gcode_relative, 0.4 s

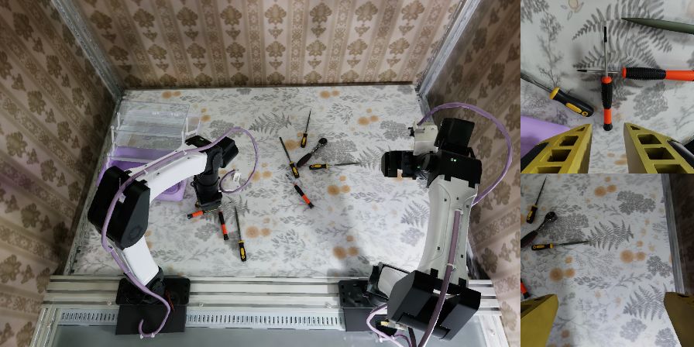R 281 -370 226, 57 -1 -82, 0 -100 1, 93. L 248 168 68, -7 17 -98, -94 -35 1, 25. Camera -150 -38 954, 48 5 -87, 2 -100 -5

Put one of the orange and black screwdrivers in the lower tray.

T1 G91 G1 X0.0 Y0.0 Z0.0 A0.0 B0.0 C0.0 S93.0
T2 G91 G1 X-4.3 Y8.5 Z-32.2 A-0.5 B-0.2 C0.5 S34.8
